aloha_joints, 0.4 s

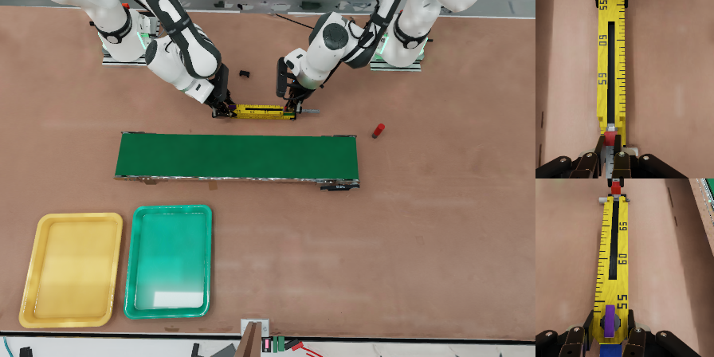R joints 47 18 9 -140 115 164 -146, 274 -100 30, 2 58 -82, 100 -2 0, 35. L joints -57 12 -1 -144 -37 167 67, 276 98 59, 0 -27 -96, -100 1 0, 13. Camera 865 19 1036, -32 1 -95, -1 100 1
[-1.003, 0.210, -0.012, -2.516, -0.637, 2.917, 1.173, 0.15, 0.817, 0.312, 0.158, -2.435, 2.003, 2.867, -2.552, 0.40]

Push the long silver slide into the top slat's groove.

[-1.022, 0.231, -0.004, -2.489, -0.612, 2.913, 1.151, 0.00, 0.816, 0.331, 0.154, -2.429, 2.012, 2.858, -2.566, 0.00]
